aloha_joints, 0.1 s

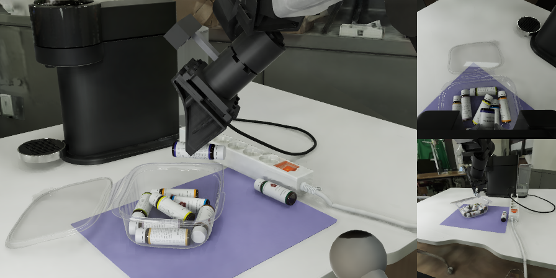R joints -10 133 112 -38 -35 -43, 548 -26 129, 52 48 -70, 68 -74 -1, 20. Camera -28 394 421, 74 -57 -37, -61 -79 0
[-0.179, 2.327, 1.962, -0.661, -0.604, -0.746, 0.27]

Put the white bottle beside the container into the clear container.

[-0.112, 2.318, 1.936, -0.643, -0.637, -0.762, 0.00]
